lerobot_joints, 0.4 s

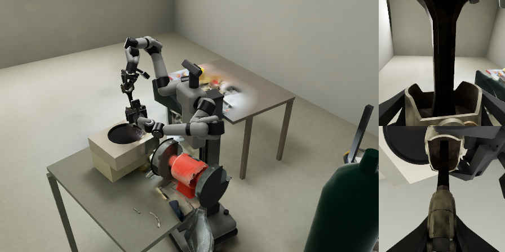R joints 6 143 80 -104 47 -47 -70, 430 -20 487, 44 26 -86, -7 96 26, 21. L joints 38 122 70 -133 124 -11 -53, 417 3 375, -6 -99 11, -99 7 7, 67. Torso joints 687. Base. Camera 910 1511 1316, -40 -72 -56, -87 49 0
{"right_j1.pos": 5.6, "right_j2.pos": 142.9, "right_j3.pos": 79.9, "right_j4.pos": -103.7, "right_j5.pos": 47.4, "right_j6.pos": -46.5, "right_j7.pos": -70.5, "right_grip.pos": 24, "left_j1.pos": 37.8, "left_j2.pos": 122.3, "left_j3.pos": 69.8, "left_j4.pos": -132.7, "left_j5.pos": 123.8, "left_j6.pos": -11.3, "left_j7.pos": -53.4, "left_grip.pos": 74, "t1.pos": 686.7, "forward.pos": 0.0, "left.pos": 0.0, "turn_left.pos": 0.0}

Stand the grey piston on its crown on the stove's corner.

{"right_j1.pos": 2.9, "right_j2.pos": 148.0, "right_j3.pos": 79.6, "right_j4.pos": -100.8, "right_j5.pos": 48.2, "right_j6.pos": -50.0, "right_j7.pos": -74.5, "right_grip.pos": 0, "left_j1.pos": 43.4, "left_j2.pos": 127.2, "left_j3.pos": 71.6, "left_j4.pos": -132.8, "left_j5.pos": 126.5, "left_j6.pos": -23.4, "left_j7.pos": -52.2, "left_grip.pos": 29, "t1.pos": 686.7, "forward.pos": 0.0, "left.pos": 0.0, "turn_left.pos": 0.0}
